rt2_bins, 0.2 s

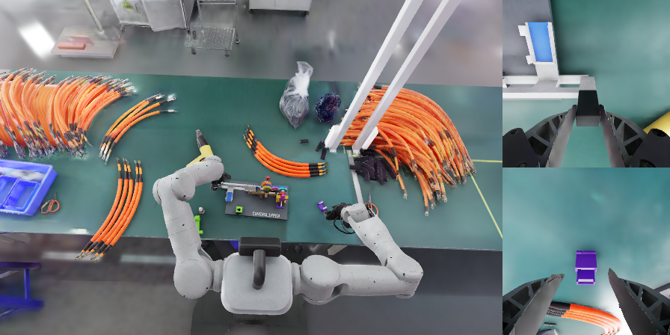R 393 -390 61, 44 25 -86, -50 87 0, 59. L 526 206 100, 26 -1 -97, 6 100 1, 30. Camera -104 26 1395, 48 0 -88, 3 -100 1

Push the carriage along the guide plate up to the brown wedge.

0 128 128 128 128 128 128 74 128 122 128 127 128 128 182
